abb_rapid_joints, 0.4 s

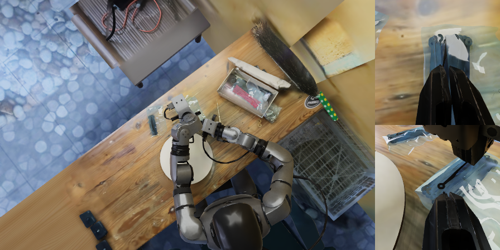R joints -45 -36 51 6 48 12 6, 346 19 15, 55 74 -38, 80 -59 0, 1. L joints -78 8 -14 52 -81 57 73, 406 48 20, 43 10 -90, 18 -98 -3, 5. Camera 291 63 1175, 5 -2 -100, -30 -95 0
T_ROB_R: MoveAbsJ [-45.3,-35.6,51.3,5.7,48.1,12.4,6.0], vmax, fine, tool0;
T_ROB_R: g_MoveTo 0.9;
T_ROB_L: MoveAbsJ [-77.8,8.0,-14.0,51.7,-81.3,57.4,72.7], vmax, fine, tool0;
T_ROB_L: g_MoveTo 4.7;

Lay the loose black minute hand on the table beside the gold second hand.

T_ROB_R: MoveAbsJ [-45.5,-35.8,51.6,5.7,48.5,13.5,6.0], vmax, fine, tool0;
T_ROB_R: g_MoveTo 1.5;
T_ROB_L: MoveAbsJ [-80.9,8.5,-10.4,50.3,-85.8,60.6,79.3], vmax, fine, tool0;
T_ROB_L: g_MoveTo 1.4;
